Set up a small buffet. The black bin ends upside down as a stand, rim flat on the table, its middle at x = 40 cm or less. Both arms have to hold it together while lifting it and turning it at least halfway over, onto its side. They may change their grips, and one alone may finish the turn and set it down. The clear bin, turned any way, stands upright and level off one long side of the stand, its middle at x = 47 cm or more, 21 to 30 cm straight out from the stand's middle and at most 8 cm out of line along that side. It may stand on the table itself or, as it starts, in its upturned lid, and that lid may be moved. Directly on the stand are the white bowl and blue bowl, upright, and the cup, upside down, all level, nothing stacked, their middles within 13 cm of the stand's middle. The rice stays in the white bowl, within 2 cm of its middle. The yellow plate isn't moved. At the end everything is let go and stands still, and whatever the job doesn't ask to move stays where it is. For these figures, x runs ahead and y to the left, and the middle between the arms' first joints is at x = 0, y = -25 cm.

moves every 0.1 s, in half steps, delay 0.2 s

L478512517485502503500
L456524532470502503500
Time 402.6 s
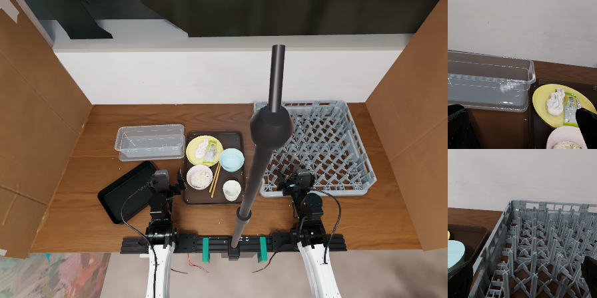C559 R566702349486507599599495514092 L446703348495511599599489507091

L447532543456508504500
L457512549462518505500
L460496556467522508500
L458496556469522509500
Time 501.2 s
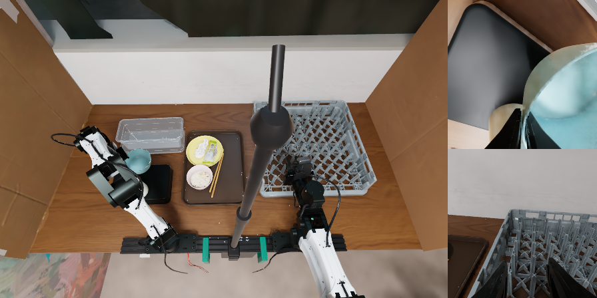C559 R566693357486507599599495514033 L394720359515599509578483560004

L419488473508500502496
L435490480508500502496
L446498482506502501496
L453504486506504501496
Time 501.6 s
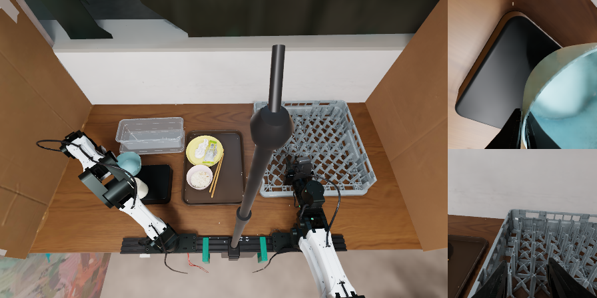C559 R566693357486507599599495514033 L384720354515598509576482562004

L456506488505502503496
L468512495507502504496
L477514503507502504496
L486518504505502503496
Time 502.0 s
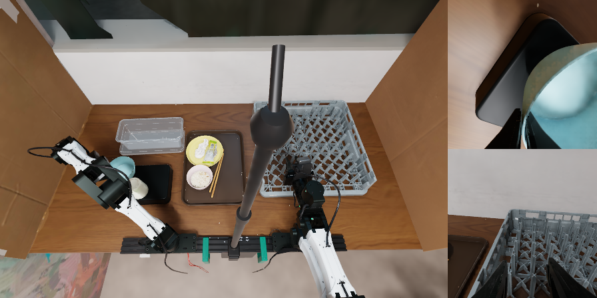C559 R566693357486507599599495514033 L378723350516598509576482563004

L495520497
L496520495
L495518497
L495518497
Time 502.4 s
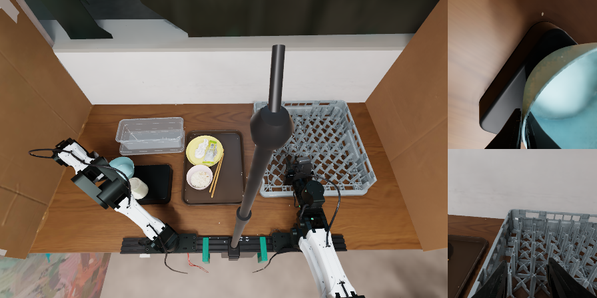C559 R566693357486507599599495514033 L377726351514598511577482562004

L498518496
L498516496
L495514497
L495508497
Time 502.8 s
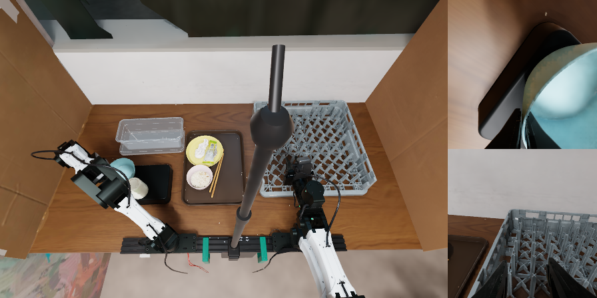C559 R566693357486507599599495514033 L377729351514598511577482562004

L495508497
L495508497
L495508497
L495508497
L497506498
L497506498
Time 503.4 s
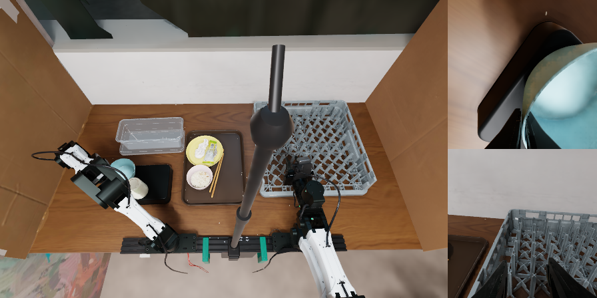C559 R566693357486507599599495514033 L377729351515598511577481561004

L497506498
L497506498
L497506498
L497506498
L497504498
L497504498
L497504498
L498504499
L498504499
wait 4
L498502499500500500530
L498502499500500500530
L504500498498500499520
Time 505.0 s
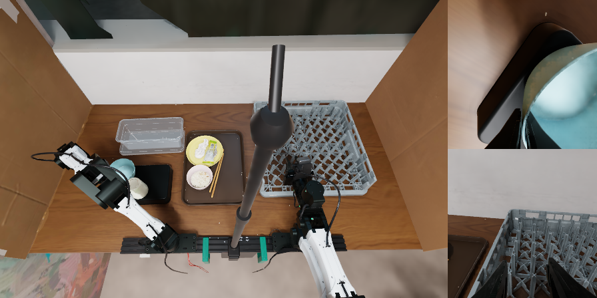C559 R566693357486507599599495514033 L376730351515598513577481561009

L504490498
L503488499
L503486499
L501450498
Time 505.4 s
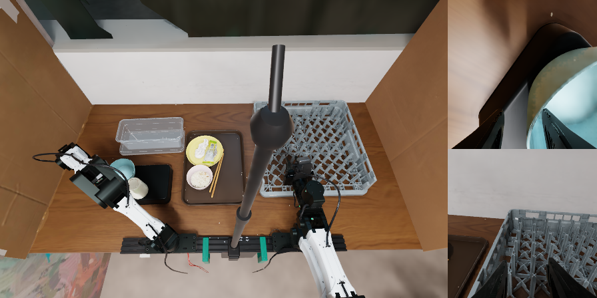C559 R566693357486507599599495514033 L376732351515598511577481561033

L498412496
L502386508504504505500
L502380520508508514500
L532404533507518516500
L555418544507524520500
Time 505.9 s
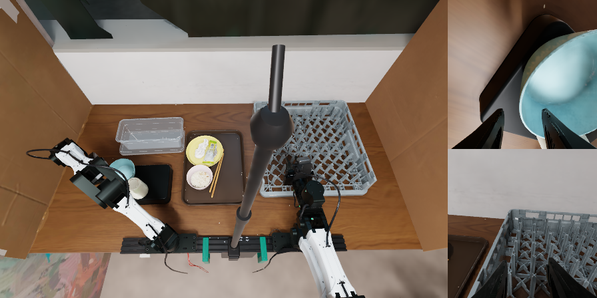C559 R566693357486507599599495514033 L377724350518598508576481562033

L573422553507530520500
L560434536506522517500
L560446524504518516500
L568454522503520515500
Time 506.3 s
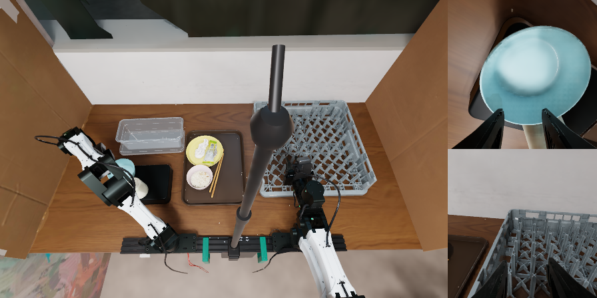C559 R566693357486507599599495514033 L385718357514599507584485552033

L578450525501522517500
L561450522505518515500
L561454515506516513500
L568458507505516515500
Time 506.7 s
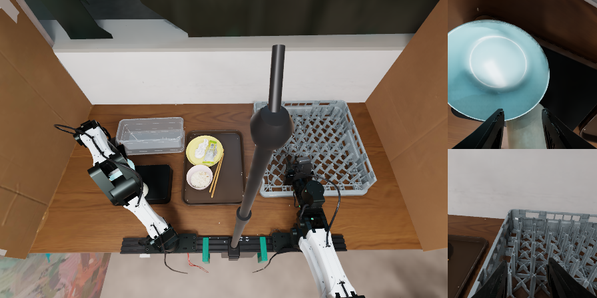C559 R566693357486507599599495514033 L396716361510599503591490541033

L582460507504518516500
L565458508506514513500
L562460502507512511500
L566466495506512513500
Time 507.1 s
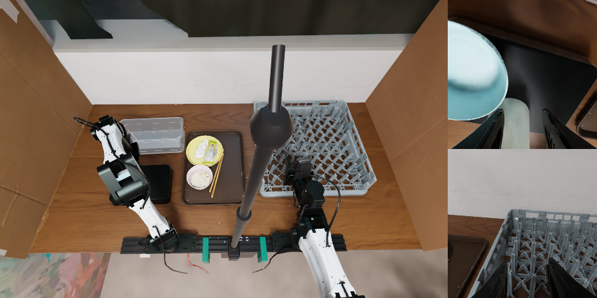C559 R566693357486507599599495514033 L407716363506600501595494531033

L583470493506516513500
L567466497507512511500
L562468493508510510500
L565472488507510511500
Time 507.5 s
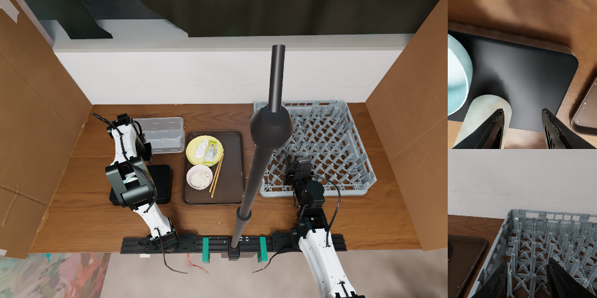C559 R566693357486507599599495514033 L419716364502600500598498522033

L582474483507512511500
L566472490508510510500
L563472488508508510500
L568476487507510511500
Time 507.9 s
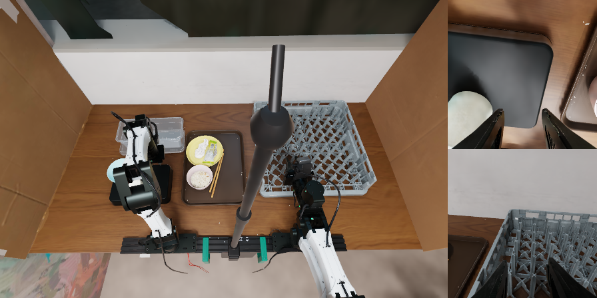C559 R566693357486507599599495514033 L430717362498600499599502514033

L581478485507512511500
L563476488509508508500
L560476489509506508500
L565478488507508509500
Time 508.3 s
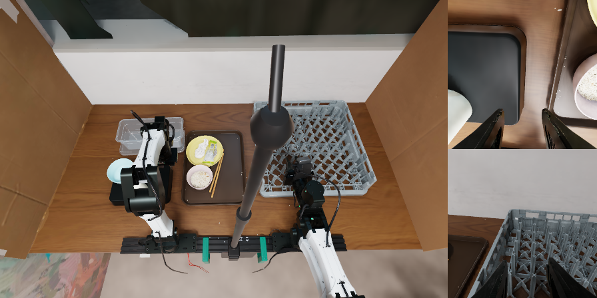C559 R566693357486507599599495514033 L442718360494600498600506505033

L581480485508512510500
L561478487508508507500
L559478486508506507500
L565478488508508507500
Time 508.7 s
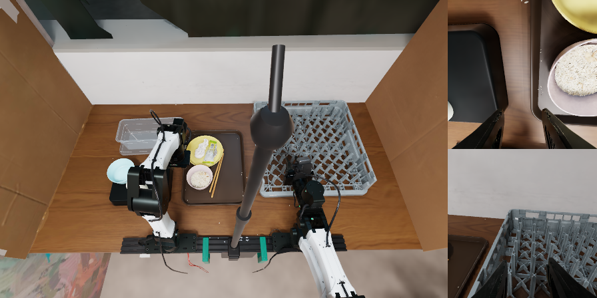C559 R566693357486507599599495514033 L454720359490599498599510497033

L580482487508512507500
L561484487506508506500
L559490491504506505500
L563496491503506506500
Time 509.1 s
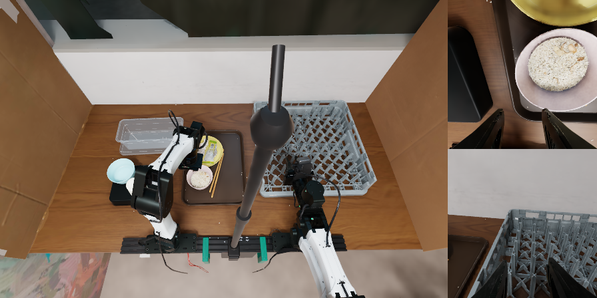C559 R566693357486507599599495514033 L465720357486599500599513490033

L567496493503506506500
L558488500507504504500
L548484505509500501500
L540486507509498501500
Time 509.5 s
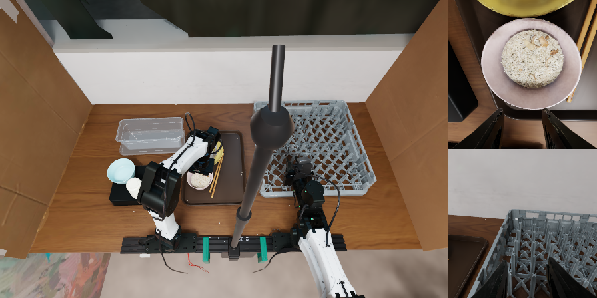C559 R566693357486507599599495514033 L475723354483598499597517484033

L538488506507498500500
L534486509508498498500
L531484511510498499500
L529482510509500496500
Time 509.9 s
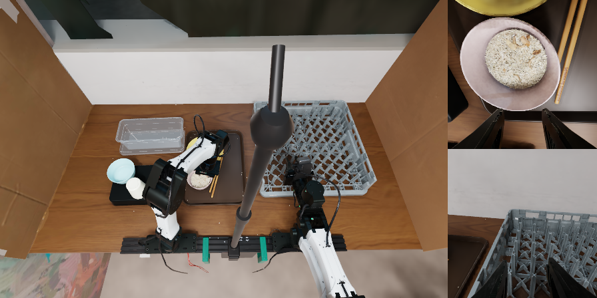C559 R566693357486507599599495514033 L480725353481598498597518483033

L527482509508500498500
L527482509508500498500
L527482509508500498500
L523480511509500496500
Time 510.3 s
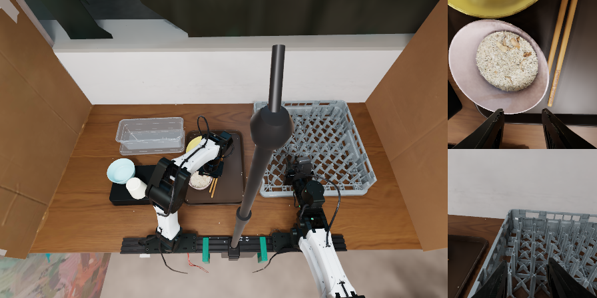C559 R566693357486507599599495514033 L483727353481598499597519484033

L519476511509500496500
L514474511509500496500
L513474510506500497500
L513474510506500497500
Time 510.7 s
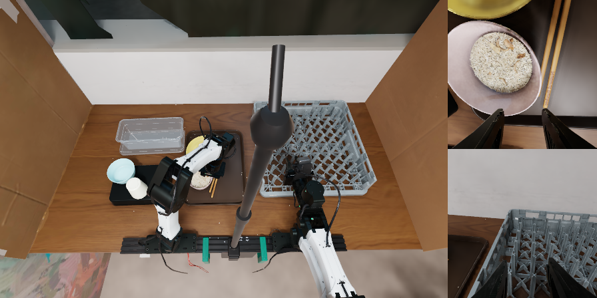C559 R566693357486507599599495514033 L485727353481598499597519484033

L513474510506500497500
L513476510506500497500
L511476509506500497500
L511476509506502497500
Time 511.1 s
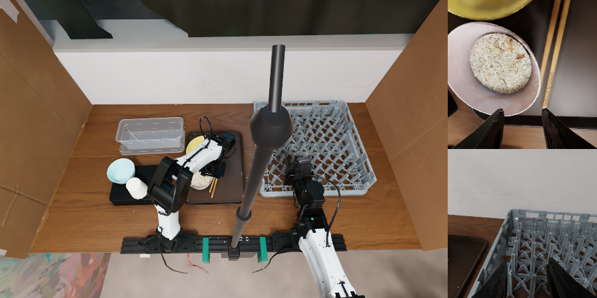C559 R566693357486507599599495514033 L485727353481598499597519484033

L511474509506502497500
L511474509506502497500
L511474509506502497500
L511474509506502497500
L511474509506502497500
L510478506506502497500
L504484500
L501486498
L500486500
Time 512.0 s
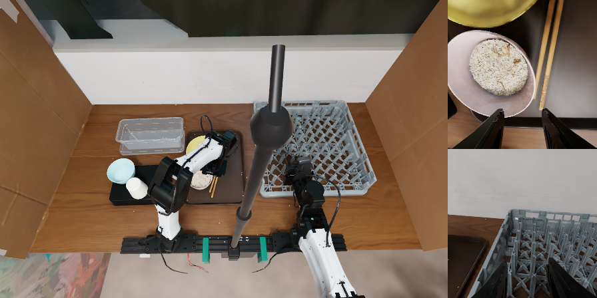C559 R566693357486507599599495514033 L487726354482598501597518484033

L500486500
L500486500
L500486500
L500486500
L500488500
L501488503
L500490500
L500492500
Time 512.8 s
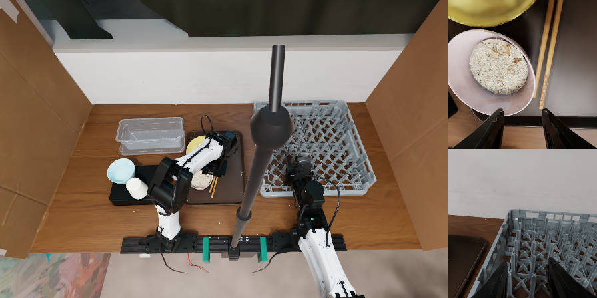C559 R566693357486507599599495514033 L487726354482598502597518484033

L500494500
L500494500
L500514500
L501532503
L498552499
L492564490495498504500
L488556486491498507500
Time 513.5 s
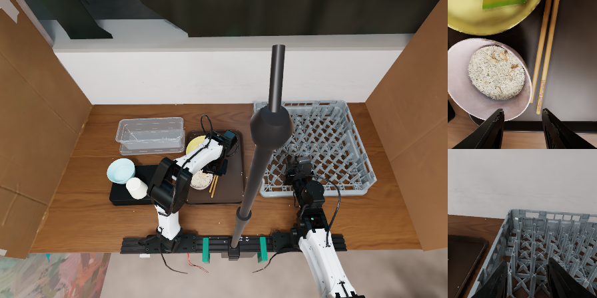C559 R566693357486507599599495514033 L488726356484599505597517484033

L489558484491498507500
L488556486491500507500
L489556484491500507500
L489550484491500507500
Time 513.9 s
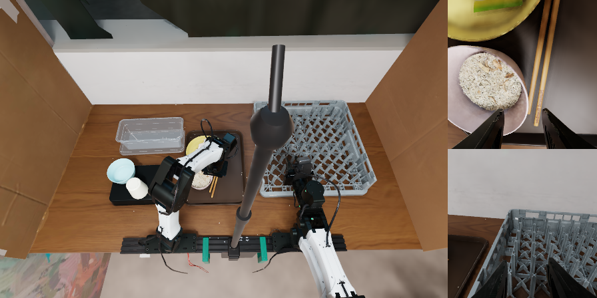C559 R566693357486507599599495514033 L488731357485599506598516485033

L487548483491500507500
L489546484490500506500
L487546483490500506500
L487544483490500506500
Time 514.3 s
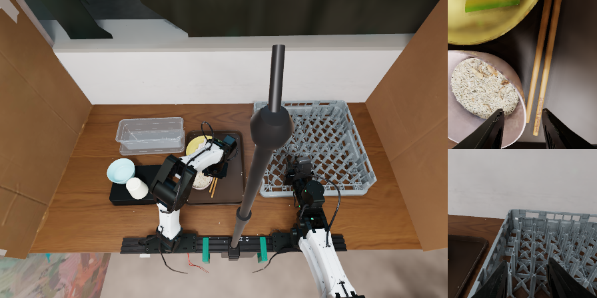C559 R566693357486507599599495514033 L488735357485599507597516485033

L487542483490500506500
L487540483491500507500
L487538483491500507500
L488532481491500507500
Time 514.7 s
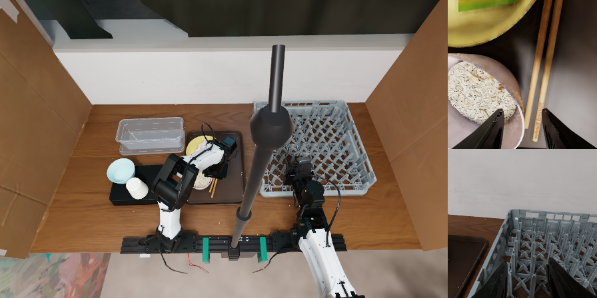C559 R566693357486507599599495514033 L488737357484599506597517485033

L487530483492500505500
L487530483492498505500
L487530483491498504500
L487528483491498504500
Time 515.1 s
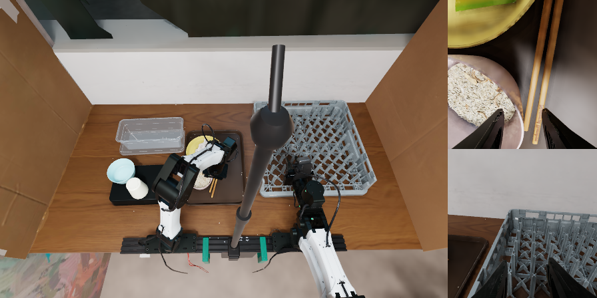C559 R566693357486507599599495514033 L488738357484599506597517485033

L489528484492500505500
L490528482491500504500
L487528483491498504500
L487528483491498504500
L490528482491500504500
L490528482491500504500
L490528482491500504500
L487528483491498504500
L487528483491498504500
L489528484491500504500
L490528482491500504500
L490528482491500504500
L490528482491500504500
L487528483491498504500
L487528483492498505500
L490524485492500505500
L493518489494500503500
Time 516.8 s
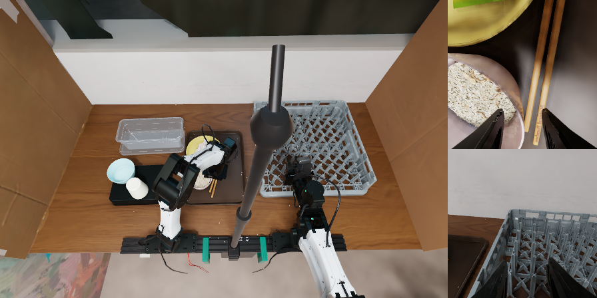C559 R566693357486507599599495514033 L488739356484598505597517485033

L492518490494500503500
L492518490494500503500
L494518490494500503500
L494516490
L493516491
L491520488
L490524485
L487528483
L489524484
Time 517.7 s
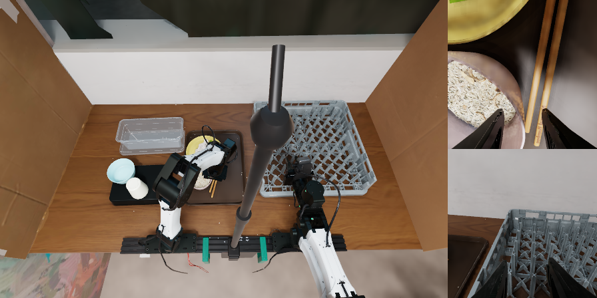C559 R566693357486507599599495514033 L487740356483598505597518484033

L489520487
L493516489
L493516489
L493516489
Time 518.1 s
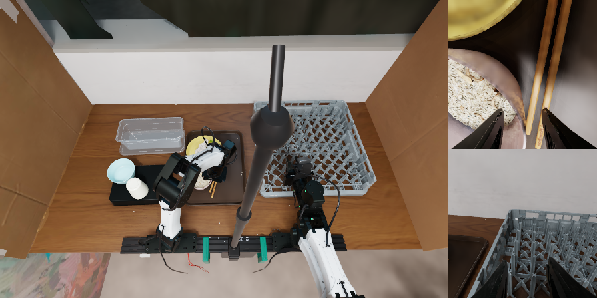C559 R566693357486507599599495514033 L487741355483598504597518484033

L493516489
L493516489
L493516489
L492516490
L493514491
L497510494
L498508496
L498506496
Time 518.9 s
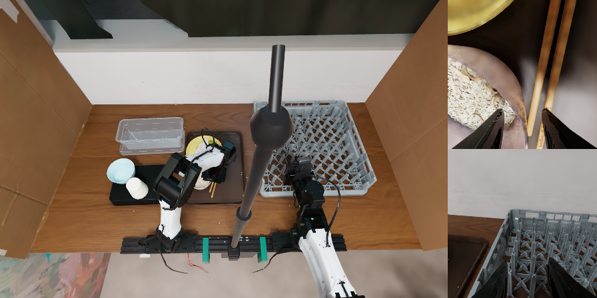C559 R566693357486507599599495514033 L486743354482598503597518484033

L498506496
L499506495
L499506495
L498506496
L498506496
L498506496
L498506496
L498506496
L499506495
L499504497
L501502498
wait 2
